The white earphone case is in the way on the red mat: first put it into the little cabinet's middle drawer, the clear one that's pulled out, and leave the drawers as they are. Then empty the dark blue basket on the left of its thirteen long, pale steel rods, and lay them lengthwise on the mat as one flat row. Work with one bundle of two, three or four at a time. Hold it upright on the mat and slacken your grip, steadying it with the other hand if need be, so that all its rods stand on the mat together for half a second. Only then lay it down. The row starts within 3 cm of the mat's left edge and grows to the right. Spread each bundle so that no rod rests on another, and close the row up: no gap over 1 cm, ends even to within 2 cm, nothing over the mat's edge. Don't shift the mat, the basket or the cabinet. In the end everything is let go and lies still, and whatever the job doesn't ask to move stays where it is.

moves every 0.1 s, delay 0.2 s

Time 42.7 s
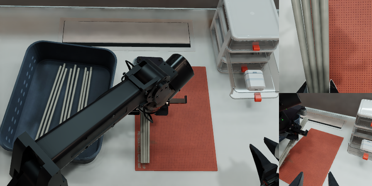C560 R562658317459533585590502543028 L511698356498594535600501502023

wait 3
L501502501500501500490
L501504502
L501507501
L500509501
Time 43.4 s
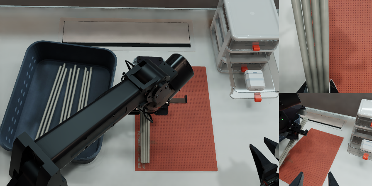C560 R562658317459533585590502543028 L511697356498594535600501502023

L500510500
L501507501
L501507501
L501510502
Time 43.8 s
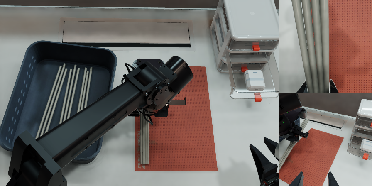C560 R562658317459533585590502543028 L511700356498594535600501502023

L500510503
L500511503
L501511502
L501512501
